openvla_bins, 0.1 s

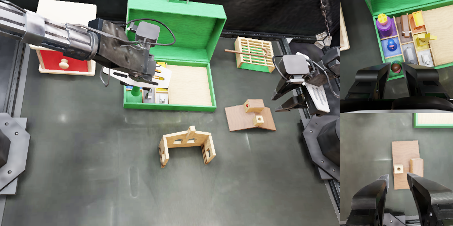R 266 -23 713, -51 44 73, -10 -88 46, 27. L -84 -80 743, -10 3 99, 97 23 9, 18. Camera 700, 19 -47 -86

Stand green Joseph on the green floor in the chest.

128 128 128 128 128 128 129 128 128 129 128 128 128 18
